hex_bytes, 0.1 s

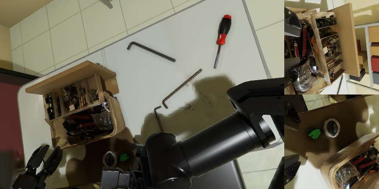R -301 640 -145, -61 78 11, 16 -1 99, 52. L -588 532 -109, 4 57 82, 100 0 -4, 45. Camera 727, -38 92 13, 92 38 0

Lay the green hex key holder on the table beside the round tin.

8008008008008008005BC80080080080080080071F
